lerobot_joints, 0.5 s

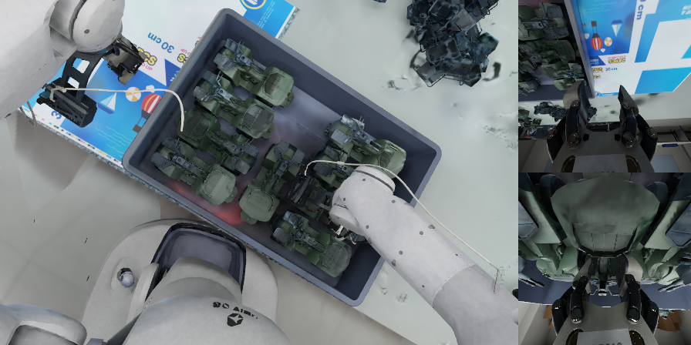R joints 45 -77 -64 -110 22 -19 51, 348 -189 66, -4 -17 -98, 98 -18 -1, 43. L joints -61 -56 69 -90 128 -1 70, 438 314 276, 4 1 -100, 23 97 2, 54. Camera 273 104 956, 11 -11 -99, 34 -93 14
{"right_j1.pos": 44.5, "right_j2.pos": -77.1, "right_j3.pos": -64.5, "right_j4.pos": -109.9, "right_j5.pos": 21.6, "right_j6.pos": -19.0, "right_j7.pos": 50.8, "right_grip.pos": 34, "left_j1.pos": -60.5, "left_j2.pos": -55.9, "left_j3.pos": 69.3, "left_j4.pos": -89.6, "left_j5.pos": 128.3, "left_j6.pos": -0.8, "left_j7.pos": 70.2, "left_grip.pos": 43}

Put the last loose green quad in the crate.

{"right_j1.pos": 55.6, "right_j2.pos": -71.6, "right_j3.pos": -64.6, "right_j4.pos": -112.8, "right_j5.pos": 29.9, "right_j6.pos": -19.6, "right_j7.pos": 55.1, "right_grip.pos": 40, "left_j1.pos": -60.5, "left_j2.pos": -55.9, "left_j3.pos": 69.3, "left_j4.pos": -89.6, "left_j5.pos": 128.3, "left_j6.pos": -0.8, "left_j7.pos": 70.2, "left_grip.pos": 43}
